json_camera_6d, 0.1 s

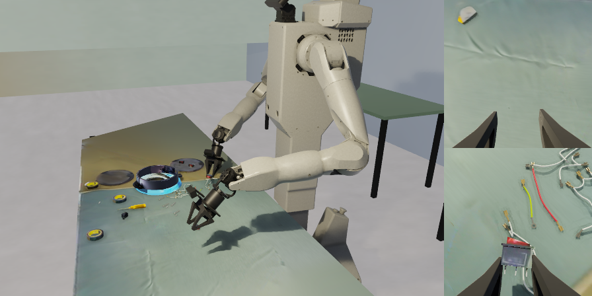R -59 134 2059, -23 94 -26, -92 -13 37, 28. L -104 268 1402, -66 75 -4, -40 -31 86, 41. Base. Camera 898, 0 -94 -34
{"right": {"position": [-0.059, 0.134, 2.059], "rotation": [-0.312, -0.324, -0.893, -0.921, -0.127, 0.368], "gripper": 0.028}, "left": {"position": [-0.104, 0.268, 1.402], "rotation": [-0.635, -0.584, -0.506, -0.405, -0.307, 0.862], "gripper": 0.041}, "base": [0.000, 0.000, 0.000]}

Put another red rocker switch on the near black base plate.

{"right": {"position": [-0.088, 0.121, 2.100], "rotation": [-0.311, -0.324, -0.893, -0.922, -0.123, 0.366], "gripper": 0.016}, "left": {"position": [-0.104, 0.268, 1.402], "rotation": [-0.635, -0.584, -0.505, -0.405, -0.306, 0.862], "gripper": 0.042}, "base": [0.000, 0.000, 0.000]}
